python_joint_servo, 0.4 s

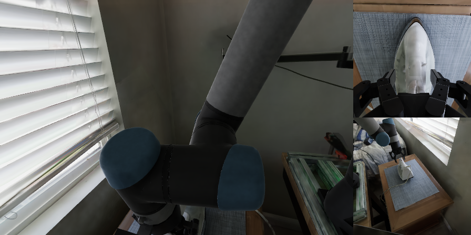R joints -173 -68 135 -154 -107 -83, 392 107 108, 0 -29 -96, 100 0 0, 59. Camera 269 344 500, 33 -87 -37, -94 -32 -8
arm.servo_j([-3.027, -1.194, 2.359, -2.694, -1.866, -1.449])
arm.gripper.move(0.059)

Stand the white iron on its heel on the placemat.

arm.servo_j([-3.025, -1.128, 2.364, -2.769, -1.868, -1.448])
arm.gripper.move(0.060)
